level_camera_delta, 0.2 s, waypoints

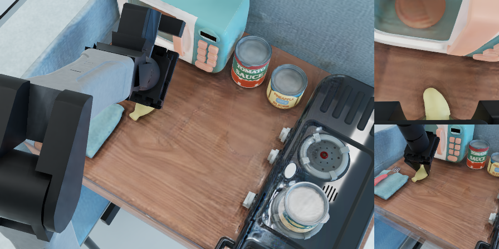R -71 804 410, 17 88 45, 94 0 -35, 30. Camera 823, 0 91 41, 100 0 0

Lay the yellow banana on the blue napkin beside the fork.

R489468488502503499485
